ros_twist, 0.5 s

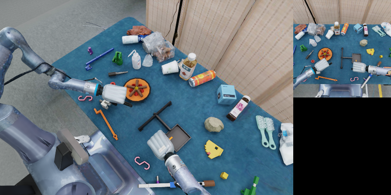R 322 -152 81, 1 0 -100, 3 100 0, 13, tips -6 97 110, -21 114 140, -24 79 88, -41 80 79, -57 83 66. L 340 127 75, 5 -21 -98, 53 -82 20, 74, tips 3 86 135, 19 146 151, 19 78 80, 37 82 73, 54 83 64. Camera 181 -221 850, 32 34 -89, 73 -68 0

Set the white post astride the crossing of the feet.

right_twist: {linear: {x: 0.000, y: 0.000, z: 0.000}, angular: {x: 0.00, y: 0.00, z: 0.00}}
right_gripper: {position: 0.000}
right_thumb: {thumb_x: 0.000, thumb_y: 0.000, thumb_z: 0.000}
right_index: {index_x: 0.000, index_y: 0.000, index_z: 0.000}
right_middle: {middle_x: 0.000, middle_y: 0.000, middle_z: 0.000}
right_ring: {ring_x: 0.000, ring_y: 0.000, ring_z: 0.000}
right_little: {little_x: 0.000, little_y: 0.000, little_z: 0.000}
left_twist: {linear: {x: -0.036, y: 0.078, z: 0.002}, angular: {x: -0.31, y: 0.23, z: 0.58}}
left_gripper: {position: 0.081}
left_thumb: {thumb_x: 0.000, thumb_y: 0.000, thumb_z: 0.000}
left_index: {index_x: 0.000, index_y: 0.000, index_z: 0.000}
left_middle: {middle_x: 0.000, middle_y: 0.000, middle_z: 0.000}
left_ring: {ring_x: 0.000, ring_y: 0.000, ring_z: 0.000}
left_little: {little_x: 0.000, little_y: 0.000, little_z: 0.000}
